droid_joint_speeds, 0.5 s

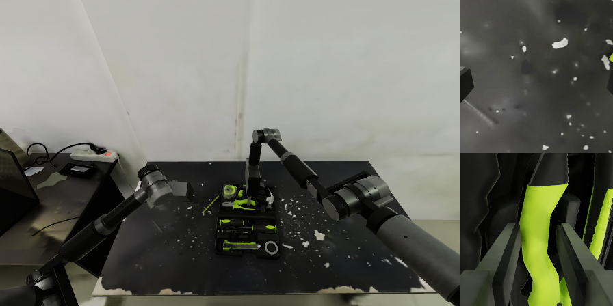R joints 163 -105 -109 -8 23 97 109, 624 -88 42, -30 6 -95, -95 3 30, 20. L joints -110 -86 143 -110 -3 106 -52, 571 197 118, 34 -1 -94, -4 -100 -1, 78. Torso joints 568. Base. Camera 143 -1 774, 73 -1 -69, 0 -100 1

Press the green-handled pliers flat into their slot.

[-0.01, 0.00, 0.00, -0.04, 0.00, 0.03, 0.01, 0.57, 0.00, 0.00, 0.00, 0.00, 0.00, 0.00, 0.00, 0.05, 0.000, 0.000, 0.000, 0.000]
